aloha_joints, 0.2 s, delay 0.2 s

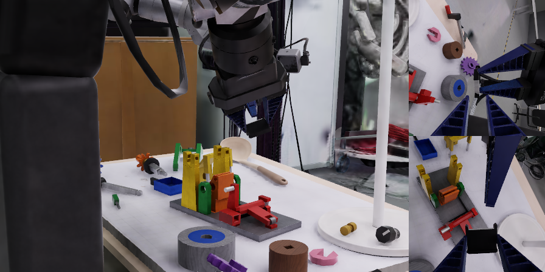R joints -9 -62 44 -140 -23 48 -97, 277 -94 202, 44 54 -72, 90 -30 32, 40. L joints -52 36 -55 -70 121 66 109, 302 -49 219, -31 -83 -47, -42 -32 85, 23. Camera -261 -909 385, 47 86 -21, 88 -48 0
[-0.910, 0.626, -0.958, -1.229, 2.116, 1.153, 1.910, 0.22, -0.150, -1.074, 0.760, -2.442, -0.407, 0.844, -1.699, 0.38]

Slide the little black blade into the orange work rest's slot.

[-0.918, 0.595, -0.965, -1.202, 2.108, 1.152, 1.917, 0.23, -0.133, -1.105, 0.760, -2.428, -0.403, 0.791, -1.723, 0.00]
